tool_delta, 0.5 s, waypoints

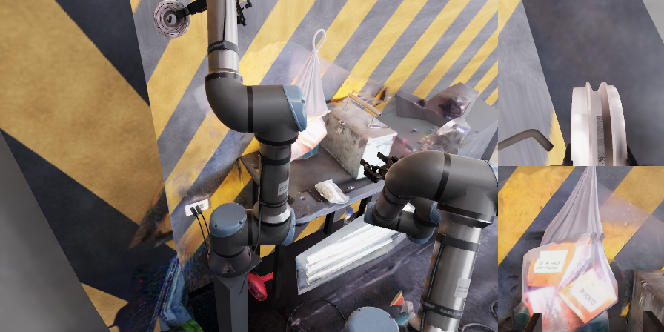R 436 811 1009, -49 -1 87, 87 0 49, 79. L -200 341 1096, -92 32 -23, 12 -33 -94, 37. Camera 1041, 0 64 76, 100 0 0

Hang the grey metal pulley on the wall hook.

R500500500500500500501 L494466508500500500463
